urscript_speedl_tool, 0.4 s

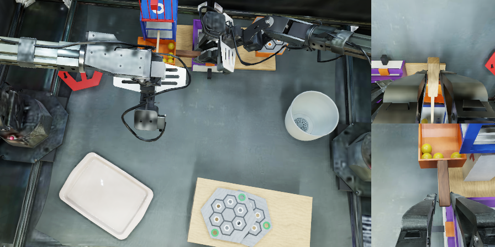R 40 800 438, -77 63 2, 3 1 100, 15. L -63 735 334, 0 96 28, -100 -1 3, 13. Camera 916, 1 96 30, 100 -1 0

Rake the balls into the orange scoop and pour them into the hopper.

speedl(in_tool([0.000, 0.000, 0.000, 0.00, 0.00, 0.00]), a=5) # right
rq_move(255) # right
speedl(in_tool([-0.013, -0.001, -0.001, 0.00, 0.00, 0.00]), a=5) # left
rq_move(255) # left
